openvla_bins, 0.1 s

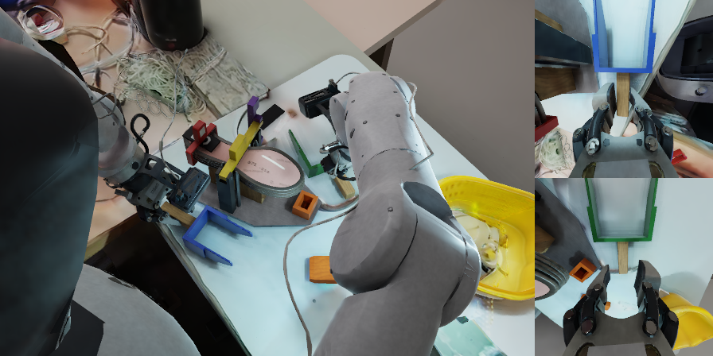R 136 -17 1047, -4 30 95, 92 -37 15, 42. L -153 68 1043, 50 59 64, -48 80 -36, 22. Camera 986, 0 -54 -84

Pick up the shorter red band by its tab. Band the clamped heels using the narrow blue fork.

128 128 128 128 128 128 84 128 128 128 128 128 128 0
